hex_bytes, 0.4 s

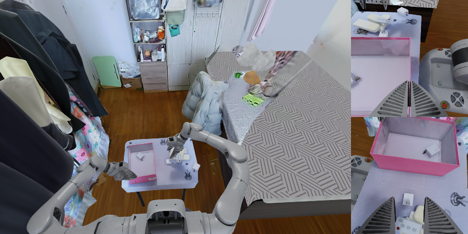R -27 1135 665, -39 92 -2, -27 -9 96, 63. L -272 1169 494, 57 82 10, 17 0 -99, 2. Camera 1281, 1 73 68, 100 -1 0

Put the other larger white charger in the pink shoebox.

30B57679AA1C7333706F5800800800800800800FFF
